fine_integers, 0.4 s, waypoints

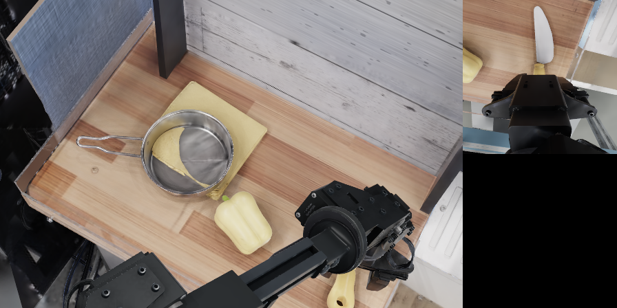R 313 -99 41, -1 0 -100, 25 -97 0, 35. Camera 72 -106 778, 36 21 -91, 52 -86 0
31348,-9894,4090,-31135,-3882,82,3523

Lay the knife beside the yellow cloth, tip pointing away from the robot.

31125,-9951,1348,-31130,-3881,116,2976
